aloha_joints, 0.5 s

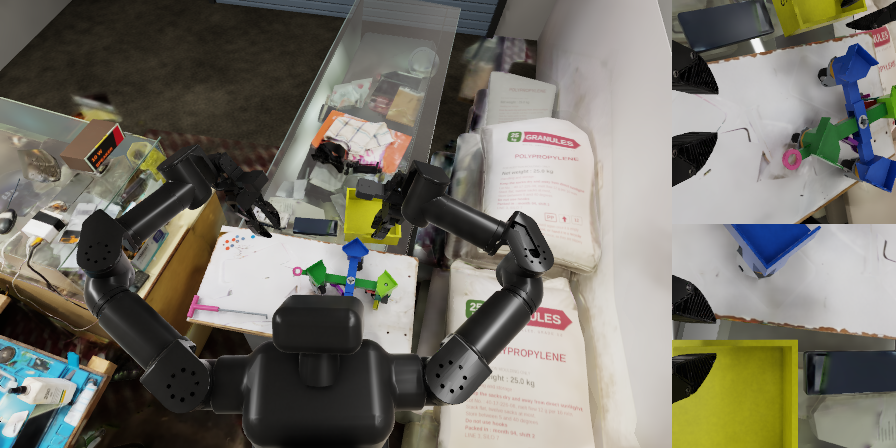R joints -102 -50 93 -107 -36 59 64, 481 -168 71, 3 27 -96, 100 -9 0, 26. L joints -107 50 -103 -88 43 4 -83, 453 141 130, -28 -50 -82, -87 49 0, 34. Camera -159 -7 1091, 55 -3 -84, -2 -100 3
[-1.868, 0.877, -1.792, -1.539, 0.747, 0.074, -1.451, 0.33, -1.777, -0.875, 1.615, -1.872, -0.621, 1.032, 1.114, 0.25]

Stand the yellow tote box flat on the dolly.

[-1.868, 0.877, -1.792, -1.539, 0.747, 0.074, -1.451, 0.34, -1.771, -0.854, 1.626, -1.843, -0.610, 1.023, 1.118, 0.24]
